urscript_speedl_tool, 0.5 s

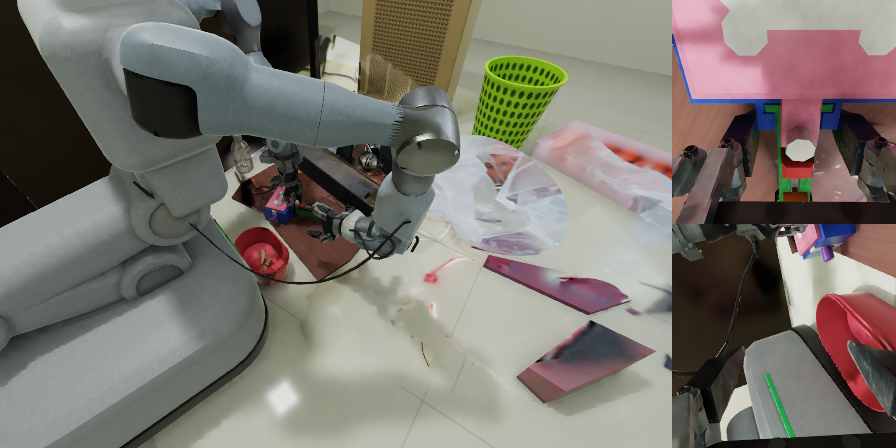R -99 704 665, -81 33 48, 20 93 -31, 79. L -149 855 867, 7 100 -2, 30 0 95, 48. Camera 893, 0 74 68, 100 0 0

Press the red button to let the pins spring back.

speedl(in_tool([0.000, 0.000, 0.000, 0.00, 0.00, 0.00]), a=5) # right
rq_move(54) # right
speedl(in_tool([0.000, 0.002, 0.000, 0.00, 0.01, 0.00]), a=5) # left
rq_move(73) # left
